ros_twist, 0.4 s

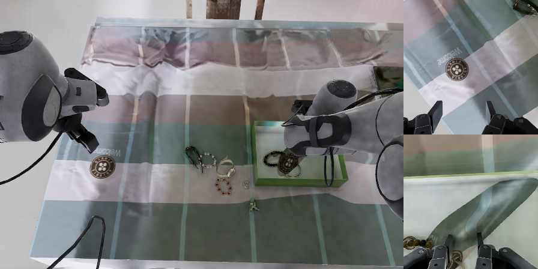R 530 -327 19, 0 0 -100, -4 -100 0, 34. L 426 308 256, 0 0 -100, -58 -82 0, 63. Camera 69 -7 964, 48 1 -88, 3 -100 0

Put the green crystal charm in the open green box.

right_twist: {linear: {x: -0.019, y: 0.016, z: 0.056}, angular: {x: 0.00, y: 0.00, z: 0.00}}
right_gripper: {position: 0.033}
left_twist: {linear: {x: 0.000, y: 0.000, z: 0.000}, angular: {x: 0.00, y: 0.00, z: 0.00}}
left_gripper: {position: 0.062}
